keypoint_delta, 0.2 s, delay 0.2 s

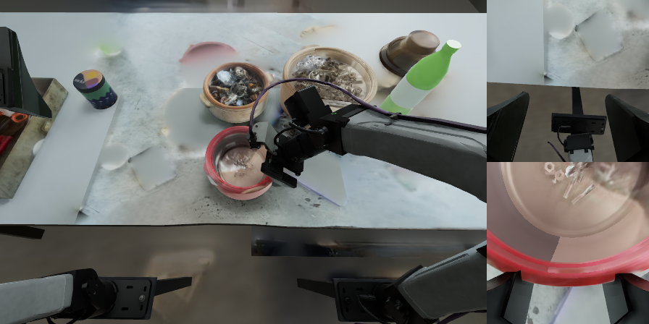R 87 527 241, -54 84 6, 20 6 98, 71. L -360 259 226, -2 88 47, 100 1 2, 85. Camera 564, 0 89 45, 100 0 0

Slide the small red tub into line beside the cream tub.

R402496486467483577515472551 L500500500505500500496500499
